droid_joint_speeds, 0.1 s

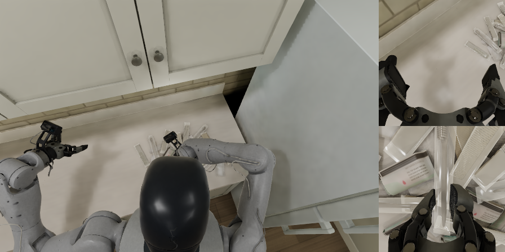R joints 31 -78 -41 -99 41 26 25, 431 18 24, 30 27 -91, 65 -76 0, 22. L joints 111 -31 -161 -116 -7 -18 -81, 354 460 309, 76 -29 -58, -34 -94 2, 121. Camera 22 -35 1120, 47 0 -88, 5 -100 2

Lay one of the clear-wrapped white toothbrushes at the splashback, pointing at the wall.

[0.39, 0.11, 0.16, -0.10, 0.11, -0.03, 0.32, 1.00, 0.00, 0.00, 0.00, 0.00, 0.00, 0.00, 0.00, 0.00]
